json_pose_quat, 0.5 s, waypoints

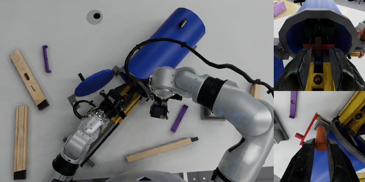R 271 -58 153, 5 -1 -100, 21 98 0, 17. L 298 28 115, 69 -65 -31, -68 -73 1, 25. Camera 123 12 839, 23 -1 -97, -4 -100 0
{"right": {"position": [0.271, -0.058, 0.153], "rotation": [0.026, 0.105, 0.994, 0.000], "gripper": 0.017}, "left": {"position": [0.298, 0.028, 0.115], "rotation": [0.219, 0.755, -0.294, 0.543], "gripper": 0.025}}

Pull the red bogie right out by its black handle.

{"right": {"position": [0.273, -0.059, 0.178], "rotation": [0.025, 0.114, 0.993, 0.003], "gripper": 0.010}, "left": {"position": [0.317, 0.013, 0.102], "rotation": [0.213, 0.760, -0.296, 0.539], "gripper": 0.026}}
